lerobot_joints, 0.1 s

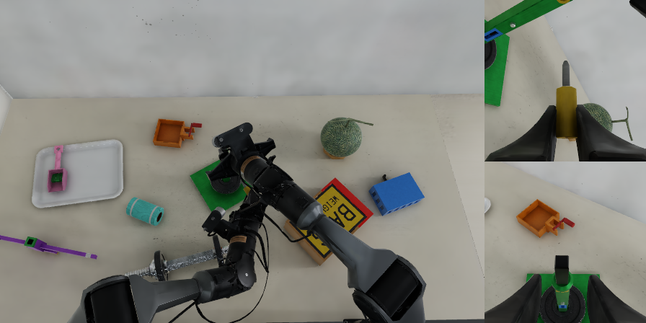R joints 43 99 -84 -18 30 24, 403 12 263, 66 37 -65, 49 -87 1, 35. L joints -71 105 -58 -85 -54 -17, 311 -38 190, 91 -19 -36, 25 -44 86, 14. Camera -2 -7 1046, 43 -1 -90, -2 -100 0
{"right_j1.pos": 43.0, "right_j2.pos": 99.2, "right_j3.pos": -84.3, "right_j4.pos": -17.8, "right_j5.pos": 29.8, "right_j6.pos": 24.5, "right_grip.pos": 34, "left_j1.pos": -70.7, "left_j2.pos": 104.9, "left_j3.pos": -57.5, "left_j4.pos": -84.7, "left_j5.pos": -54.0, "left_j6.pos": -16.8, "left_grip.pos": 14}

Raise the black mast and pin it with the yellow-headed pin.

{"right_j1.pos": 42.4, "right_j2.pos": 103.6, "right_j3.pos": -87.2, "right_j4.pos": -18.5, "right_j5.pos": 28.1, "right_j6.pos": 25.2, "right_grip.pos": 35, "left_j1.pos": -70.7, "left_j2.pos": 104.9, "left_j3.pos": -57.5, "left_j4.pos": -84.7, "left_j5.pos": -53.9, "left_j6.pos": -16.8, "left_grip.pos": 0}
